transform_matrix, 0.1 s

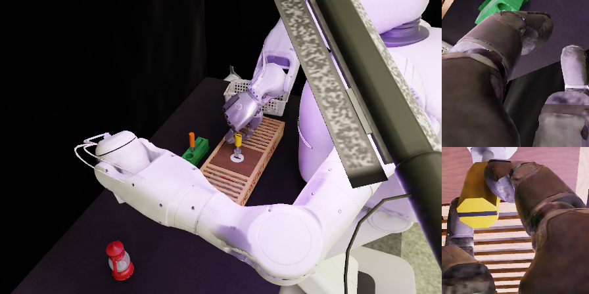R 349 9 144, 14 -19 -97, -79 -62 0, 18, tips -45 -81 197, -44 -107 197, -26 -77 96, -5 -81 91, 14 -87 80. L 498 306 219, -6 -34 -94, 99 -17 0, 15, tips -40 83 193, -39 105 192, -22 72 103, -2 75 100, 16 82 88. Camera 82 756 804, 30 -69 -66, -91 -40 1
right matrix: 0.601 -0.786 0.144 0.349 -0.764 -0.618 -0.185 0.009 0.235 0.001 -0.972 0.144; gripper: 0.018; thumb: -0.045 -0.081 0.197; index: -0.044 -0.107 0.197; middle: -0.026 -0.077 0.096; ring: -0.005 -0.081 0.091; little: 0.014 -0.087 0.080
left matrix: 0.155 0.986 -0.060 0.498 0.928 -0.166 -0.335 0.306 -0.340 -0.004 -0.940 0.219; gripper: 0.015; thumb: -0.040 0.083 0.193; index: -0.039 0.105 0.192; middle: -0.022 0.072 0.103; ring: -0.002 0.075 0.100; little: 0.016 0.082 0.088

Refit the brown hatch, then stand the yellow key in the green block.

right matrix: 0.598 -0.787 0.151 0.362 -0.766 -0.616 -0.183 0.014 0.237 -0.006 -0.972 0.146; gripper: 0.000
left matrix: 0.154 0.986 -0.061 0.499 0.928 -0.165 -0.334 0.306 -0.340 -0.005 -0.941 0.219; gripper: 0.017; thumb: -0.040 0.084 0.193; index: -0.039 0.104 0.192
